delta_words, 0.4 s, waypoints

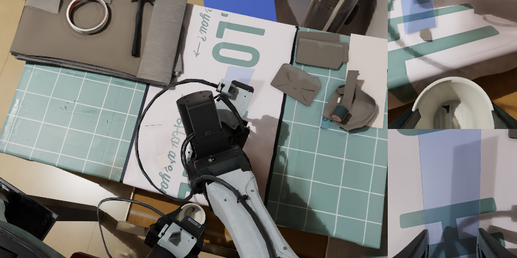R 57 735 204, 18 79 58, 93 5 -35, 42. L -4 791 12, 49 45 74, 83 0 -55, 51. Camera 767, 0 97 24, 100 0 0

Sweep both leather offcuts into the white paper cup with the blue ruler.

R left 1 up 5 near 12 tipaway 1 close 11 L right 0 close 1
